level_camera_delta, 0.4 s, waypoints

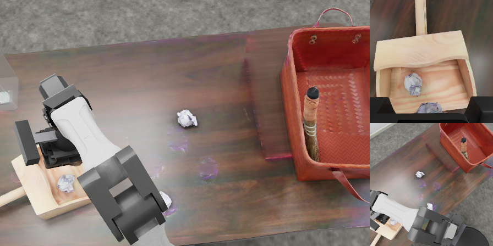R -256 982 334, -41 89 -20, -41 2 91, 36. Camera 1050, 0 92 39, 100 0 0

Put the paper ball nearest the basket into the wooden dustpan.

R454515499499492505497
